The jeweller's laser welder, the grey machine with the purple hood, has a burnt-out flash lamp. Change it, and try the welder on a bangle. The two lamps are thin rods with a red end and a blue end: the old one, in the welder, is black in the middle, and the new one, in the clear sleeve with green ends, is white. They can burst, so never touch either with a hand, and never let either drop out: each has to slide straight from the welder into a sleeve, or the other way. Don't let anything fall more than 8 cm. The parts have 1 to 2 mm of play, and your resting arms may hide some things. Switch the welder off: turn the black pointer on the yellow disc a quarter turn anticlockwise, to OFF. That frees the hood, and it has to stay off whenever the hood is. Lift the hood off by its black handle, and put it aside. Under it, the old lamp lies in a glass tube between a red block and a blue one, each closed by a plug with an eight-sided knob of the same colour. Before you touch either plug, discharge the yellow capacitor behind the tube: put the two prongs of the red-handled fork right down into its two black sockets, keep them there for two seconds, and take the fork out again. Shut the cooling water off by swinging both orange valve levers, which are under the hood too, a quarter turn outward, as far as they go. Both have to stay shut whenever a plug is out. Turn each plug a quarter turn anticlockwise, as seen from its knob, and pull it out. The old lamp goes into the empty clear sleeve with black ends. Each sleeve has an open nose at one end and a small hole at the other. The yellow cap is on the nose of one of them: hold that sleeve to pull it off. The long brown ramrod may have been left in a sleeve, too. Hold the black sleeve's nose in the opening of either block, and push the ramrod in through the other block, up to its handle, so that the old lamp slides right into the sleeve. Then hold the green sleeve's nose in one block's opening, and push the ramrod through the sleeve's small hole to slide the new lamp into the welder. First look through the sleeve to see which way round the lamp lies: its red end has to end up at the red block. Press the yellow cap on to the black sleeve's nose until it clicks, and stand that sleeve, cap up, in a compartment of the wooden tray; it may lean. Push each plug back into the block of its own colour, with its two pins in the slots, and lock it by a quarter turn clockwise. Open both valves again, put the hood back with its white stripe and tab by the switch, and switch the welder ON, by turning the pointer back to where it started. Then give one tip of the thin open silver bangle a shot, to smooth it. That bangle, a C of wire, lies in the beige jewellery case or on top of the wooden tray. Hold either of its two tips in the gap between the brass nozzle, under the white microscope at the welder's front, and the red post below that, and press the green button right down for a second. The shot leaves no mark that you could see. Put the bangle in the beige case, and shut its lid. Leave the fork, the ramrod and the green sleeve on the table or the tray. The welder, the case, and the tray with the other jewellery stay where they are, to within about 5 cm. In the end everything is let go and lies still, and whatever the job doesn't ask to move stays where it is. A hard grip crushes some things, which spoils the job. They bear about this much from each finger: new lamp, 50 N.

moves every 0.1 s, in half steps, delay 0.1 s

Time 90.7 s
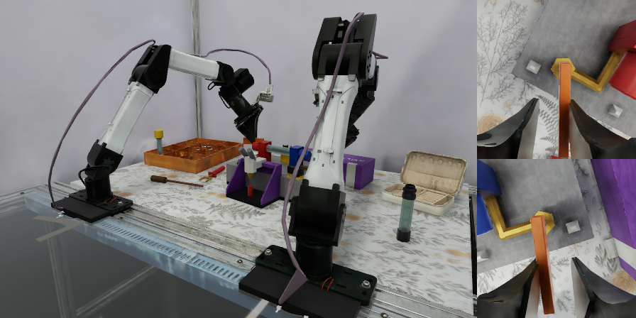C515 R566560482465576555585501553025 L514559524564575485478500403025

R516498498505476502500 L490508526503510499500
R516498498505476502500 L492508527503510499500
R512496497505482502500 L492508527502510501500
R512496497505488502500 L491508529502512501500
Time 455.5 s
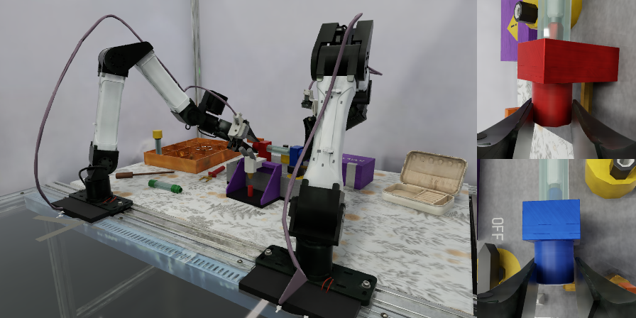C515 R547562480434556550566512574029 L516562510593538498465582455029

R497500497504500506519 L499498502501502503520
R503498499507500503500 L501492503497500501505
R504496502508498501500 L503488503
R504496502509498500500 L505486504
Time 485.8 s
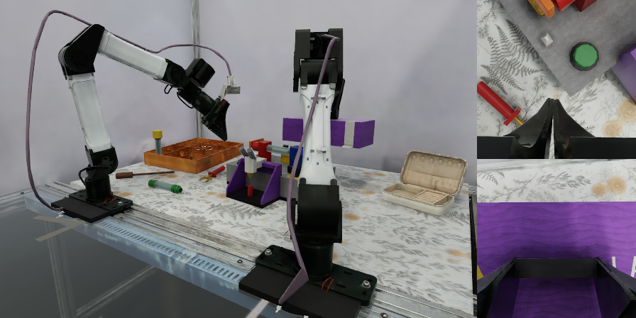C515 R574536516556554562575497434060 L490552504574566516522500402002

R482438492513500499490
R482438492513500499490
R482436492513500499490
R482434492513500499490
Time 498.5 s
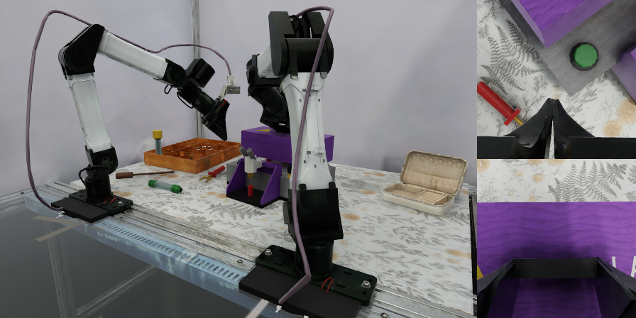C515 R538544501557550565575501433060 L490552504574566516522500402002

R496502505
R498508505
R498516505
R499522506
R499526506502500501490
R497526507
R498532505
R498536504
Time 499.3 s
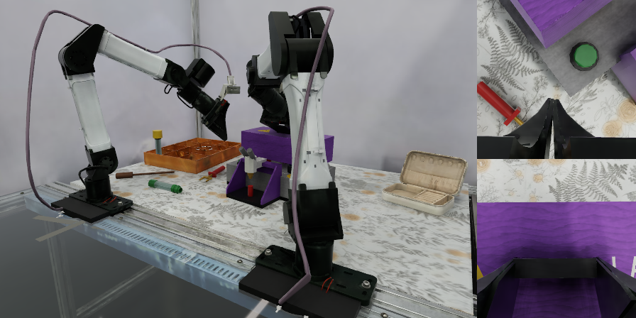C515 R538545501557550565575501433060 L490552504574566516522500402002

R501538503500500500490
R499540502
R498532504
R498526505
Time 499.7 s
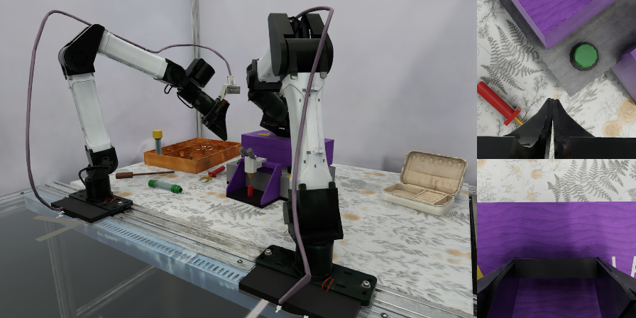C515 R538547501557550565575501433060 L490552504574566516522500402002

R499522506
R500520504
R500520504
R500520504
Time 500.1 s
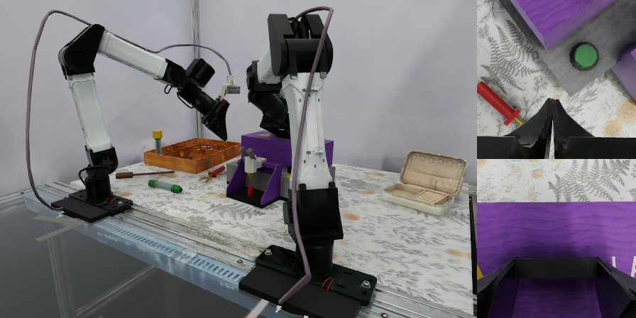C515 R538548501557550565575501434060 L490552504574566516522500402002

R501520503
R498520504
R498520504
R498520504
R501520503
R501520503
R501520503
R499520502
R499520502
R499518502
R501514503
R499514502
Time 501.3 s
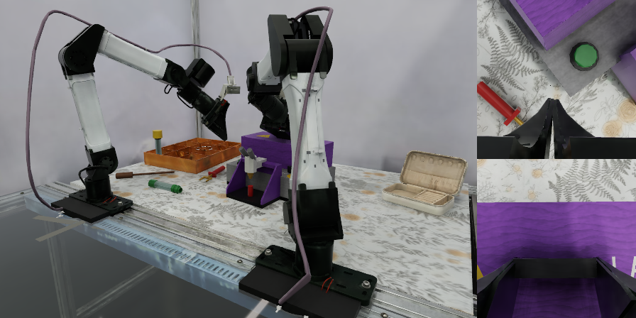C515 R538549501557549565575501434060 L490552504574566516522500402002

R499514502
R499514502
R501512503
R501512503
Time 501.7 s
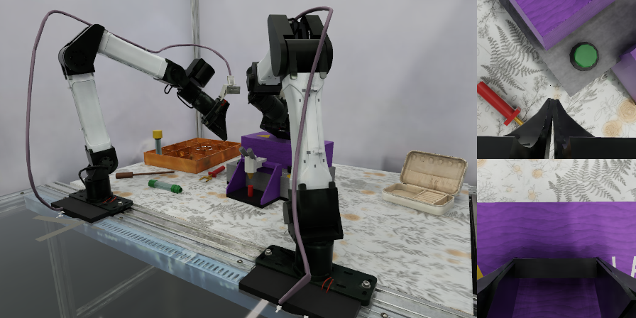C515 R538549501557549565575501434060 L490552504574566516522500402002

R499512502
R500510500
R500508500
R500508500
R500508500498500499533 L492502527500502500514
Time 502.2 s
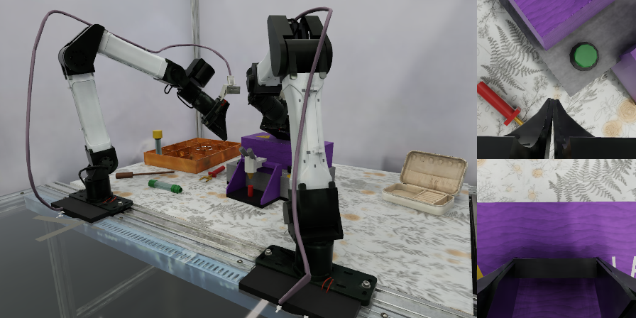C515 R538549501557549565575501434060 L490552504574566516522500402002

R500508500500500500533 L483504556500504500508
R500508500498500499532 L476506581499506502506
R499510497 L487508562499508502500
R501498494 L489516554498512504507
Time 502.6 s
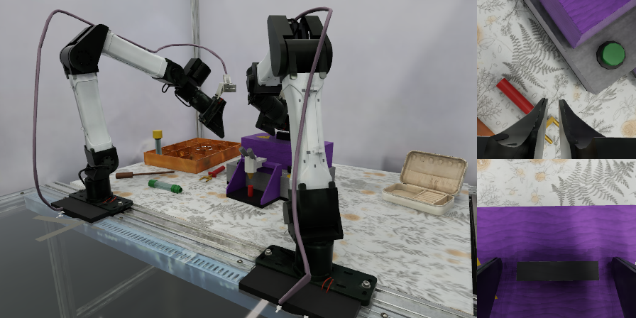C515 R538549502557548566575502434092 L487551514574565519524500403011

R501484494 L487520549498514505507
R502470495 L483518567498512505506
R501472494 L483516556498508505500
R502468490494500499500 L482522553498510505510
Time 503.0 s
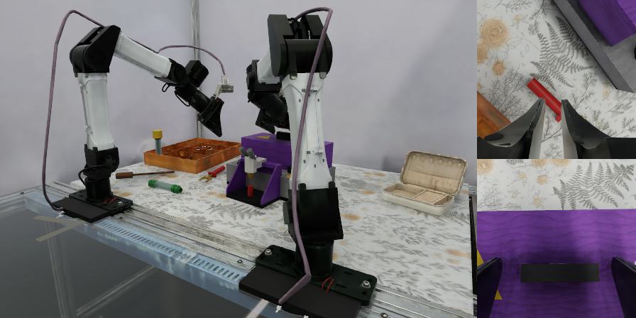C515 R538546503557548567575503434092 L484552524573566518523501403015

R503470484492500499500 L482524549495512506510
R503462484490500498500 L478524567495512506508
R502464486492500499500 L481524553495508506500
R503474484492500499500 L478528549495508506508
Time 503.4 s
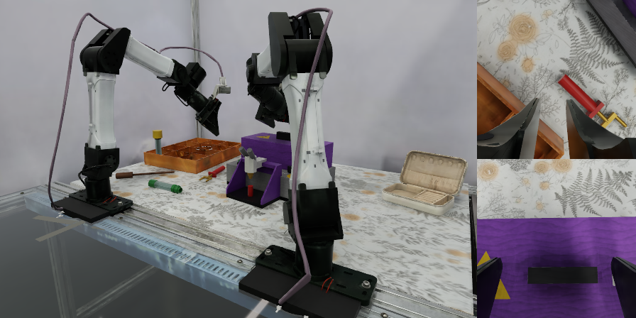C515 R538541504557548567575503434092 L481554535572567518522502402023

R504492482492500499500 L479528546494510508508
R503500479490500498500 L478526563495510506506
R503498484492500499500 L479526552495506506500
R503494464488492497493 L473532549492506507505
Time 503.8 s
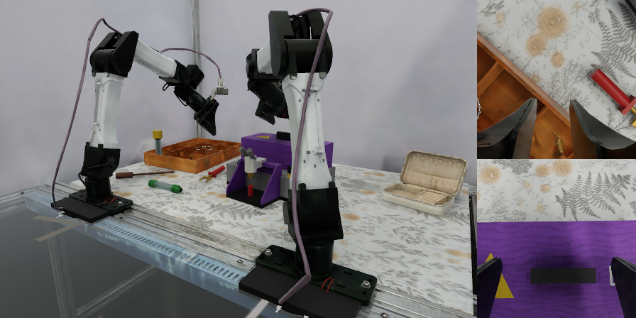C515 R538540504557548567575503434092 L477555546570569518521504402029

R503490444483482494493 L475532546492508507505
R500486428479474493494 L476530562492510507500
R498484437482476496500 L479530546491508505500
R499484440482474496492 L472538542488506508500
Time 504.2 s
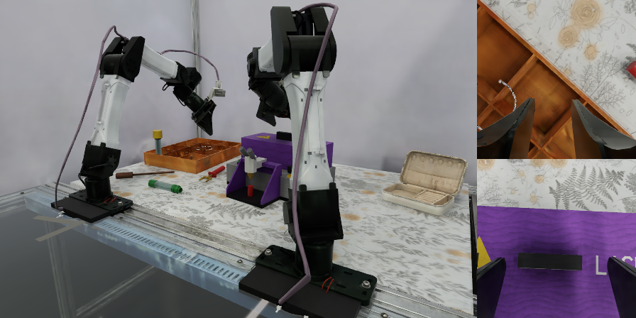C515 R538539498554550568579498439086 L473557557568571518520506402032

R500498441479472497493 L474542539487508509500
R502514428472468494494 L471542555487508509500
R505512441476476496500 L476540539488506508500
R503510435474470495492 L481538509487506505500
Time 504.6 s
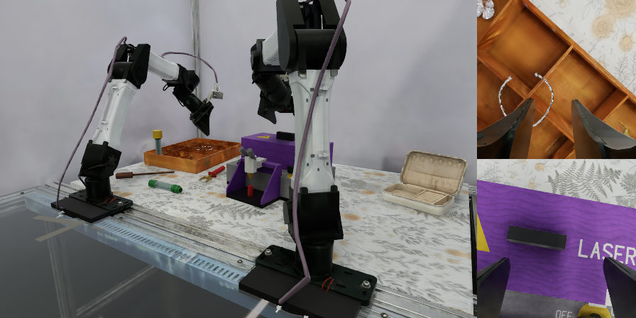C515 R537536492547552571586493449079 L469560568566573518520506402032

R503514431472464494493 L493528481486506502500
R504526418464456492487 L504518477488506501500
R503524416462452492492 L507516479489506500500
R500524423462450492487 L508514482492506499500
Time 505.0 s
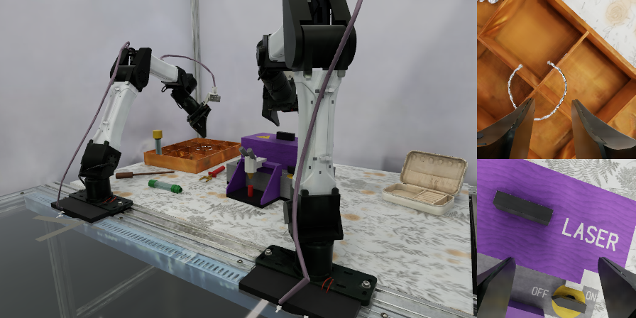C515 R538536485538557573592486463067 L466562569564575516520504402032

R497532424460448491492 L509514484492506499500
R496542426458446490487 L510514483492506499500
R495548428457446489492 L510514483492506499500
R494548431458446492488 L510514483492506499500
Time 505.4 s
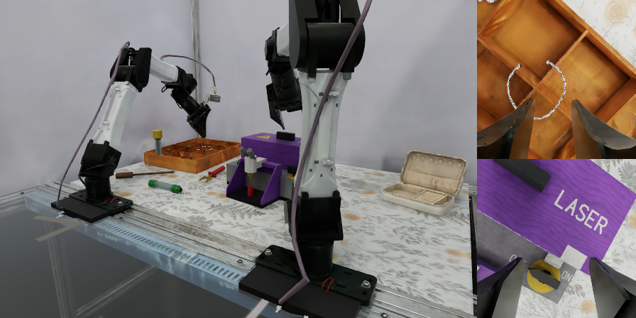C515 R538537477526565572596477486053 L466562569564575516519504402032

R495548434458446492492 L510514483492506499500
R496548437458446492489 L510514483492504499500
R496550437459446493493 L510514483492504499500
R494550440459446493492 L509514484492504499500
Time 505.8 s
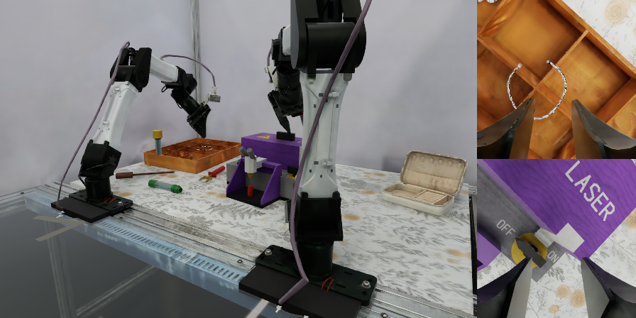C515 R539542471515574565595470512040 L466562569564575516519505402032

R494552445459446494500 L507514484492504499500
R494556449459446494500 L507514484492504499500
R494560455456446495500 L510514483492504499500
R494562464458448496500 L510514483492504499500
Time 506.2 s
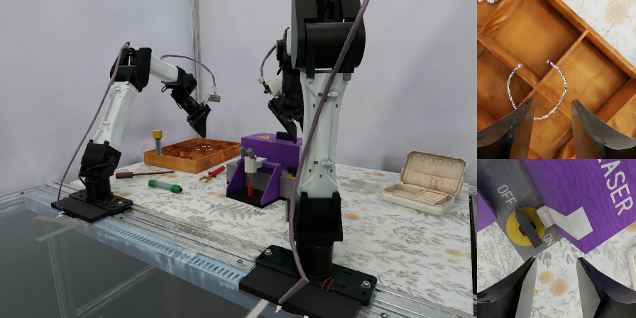C515 R540546466506582557587468537034 L466562569564575516519505402032

R493556473461452498500 L509514484492504499500
R495542478469460501500 L507514484492504499500
R493532481475468502500 L507514484492504499500
R493526481479474504500 L509514484492504499500
